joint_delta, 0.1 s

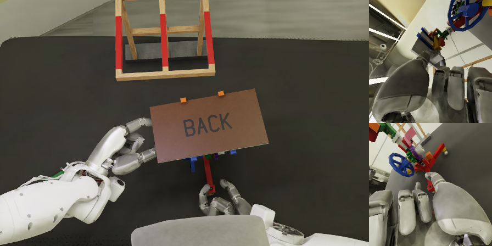R joints 58 -58 -17 125 114 14 4, 322 -36 96, 95 28 -13, 29 -95 11, 26, tips -49 -73 197, -45 -106 196, -28 -73 100, -8 -77 94, 10 -85 84. L joints 99 -63 -46 116 -22 -42 37, 402 95 222, 19 -97 -17, 98 21 -7, 17, tips -46 80 192, -46 106 191, -28 77 99, -7 79 94, 11 85 83. Camera 170 35 1015, 32 1 -95, 2 -100 0

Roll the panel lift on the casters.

R501500509492537479486503t500500500i500500500m500500500 L500500500500500500500483t500499500m500500500r500500500
